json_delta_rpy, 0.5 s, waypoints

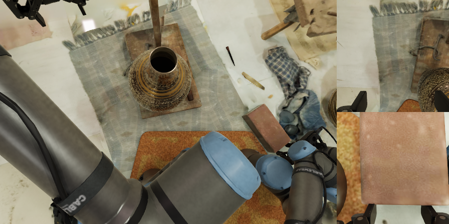R 44 -381 49, 17 22 -96, 39 -91 -14, 61. L 512 349 481, -1 0 -100, 18 -98 0, 88. Camera 196 208 932, 12 -12 -99, -19 -98 10

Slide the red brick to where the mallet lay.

{"right": {"position": {"x": 50.3, "y": 17.8, "z": 0.2}, "rotation": {"roll": -0.2, "pitch": -0.3, "yaw": 2.6}, "grip": 0.69}, "left": {"position": {"x": 0.0, "y": -0.2, "z": 0.0}}}
